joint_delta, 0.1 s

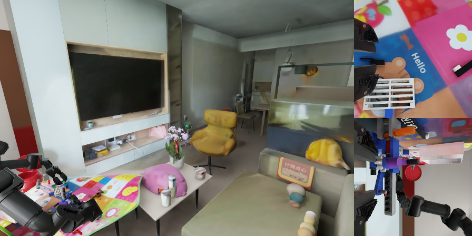R joints -24 -47 44 -72 82 -56 -51, 362 -103 145, 14 99 1, 1 -1 100, 49. L joints -48 52 -58 -76 -20 -11 -55, 540 283 78, 28 -29 -91, -83 40 -39, 21. Camera -243 -1218 1021, 89 39 -24, 41 -91 0

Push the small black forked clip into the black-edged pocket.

R500500500500500500500501 L473472484546474495483499
